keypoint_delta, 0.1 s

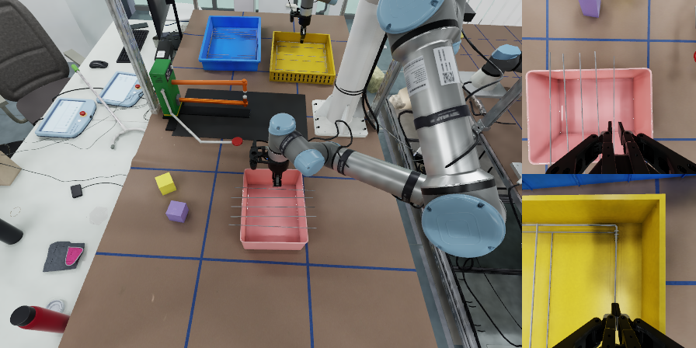R 295 957 1779, 0 100 -2, 7 2 100, 4. L 74 854 561, 0 100 0, 3 0 100, 17. Camera 1007, 2 82 58, 100 -2 0

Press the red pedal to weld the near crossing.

R500528500501500504500499495 L500500500500500504500500495
